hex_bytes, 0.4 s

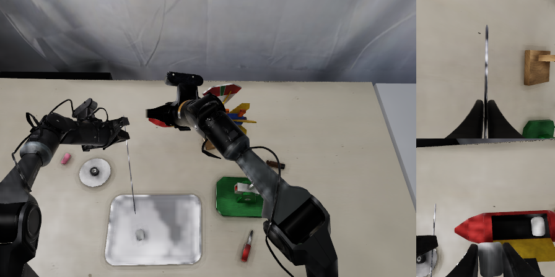R -58 681 444, -35 79 50, 94 29 19, 19. L -201 787 436, 53 76 38, 76 -62 17, 1. Camera 926, 4 88 48, 100 -4 0

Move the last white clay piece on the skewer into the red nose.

8329108DD7F87D87F2D68800800800800800800FFF
